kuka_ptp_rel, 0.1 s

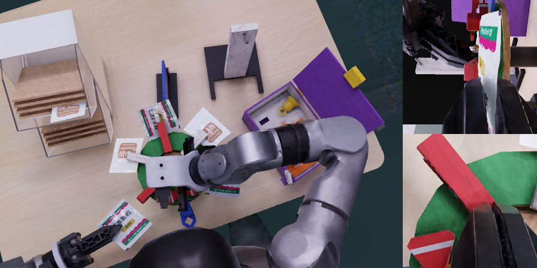R joints -65 -55 54 -39 88 57 -14, 198 11 126, 18 63 -75, 97 -25 2, 0. L joints 5 58 -2 1 95 -70 62, 141 115 114, 17 -99 -1, 0 1 -100, 3. Camera 93 -26 968, 19 -7 -98, -34 -94 0

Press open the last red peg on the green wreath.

R: PTP_REL {A1 0.02, A2 0.08, A3 0.04, A4 -0.03, A5 0.24, A6 0.03, A7 -0.24}
L: PTP_REL {A1 -0.04, A2 1.46, A3 -2.02, A4 0.05, A5 -1.54, A6 1.88, A7 -0.10}
L: GRIP(0.0)
